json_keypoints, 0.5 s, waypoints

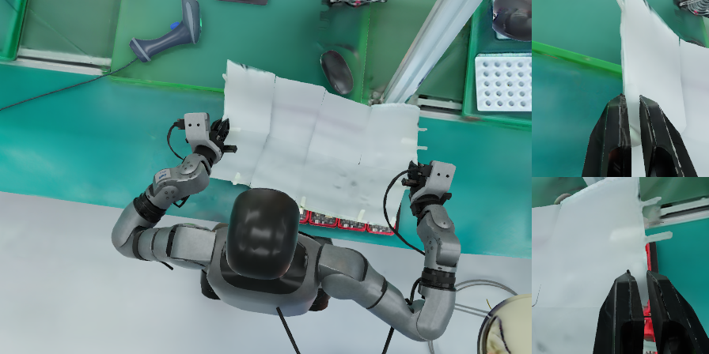R 242 -281 150, 79 20 -58, 3 -96 -28, 8. L 278 136 135, 82 -20 -53, 6 -90 42, 9. Camera -43 -5 1529, 15 2 -99, 15 -99 0
{"right": {"points": [147.1, -304.8, 219.8, 241.7, -267.7, 154.3, 242.5, -294.9, 146.2]}, "left": {"points": [179.3, 160.3, 198.9, 278.7, 123.5, 140.9, 277.1, 149.4, 128.7]}}

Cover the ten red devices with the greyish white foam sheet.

{"right": {"points": [148.7, -334.1, 204.2, 243.4, -305.9, 135.4, 243.8, -325.4, 130.9]}, "left": {"points": [172.3, 128.3, 183.7, 269.1, 95.4, 120.0, 268.3, 113.9, 112.5]}}
